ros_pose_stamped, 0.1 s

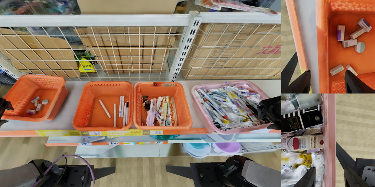R 162 -458 161, -8 -24 -97, -98 -13 12, 34. L 216 541 134, 24 22 -95, 97 -10 22, 41. Camera 40 10 562, 53 -1 -85, -2 -100 0
right_pose: {position: {x: 0.1623, y: -0.4575, z: 0.1612}, orientation: {x: 0.751, y: -0.648, z: 0.048, w: 0.119}}
right_gripper: {position: 0.0339}
left_pose: {position: {x: 0.2157, y: 0.5405, z: 0.1341}, orientation: {x: 0.724, y: 0.670, z: 0.165, w: 0.001}}
left_gripper: {position: 0.0413}

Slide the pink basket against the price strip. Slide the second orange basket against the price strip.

right_pose: {position: {x: 0.1613, y: -0.4593, z: 0.1618}, orientation: {x: 0.751, y: -0.647, z: 0.049, w: 0.124}}
right_gripper: {position: 0.0343}
left_pose: {position: {x: 0.2155, y: 0.5410, z: 0.1342}, orientation: {x: 0.723, y: 0.670, z: 0.166, w: -0.001}}
left_gripper: {position: 0.0422}
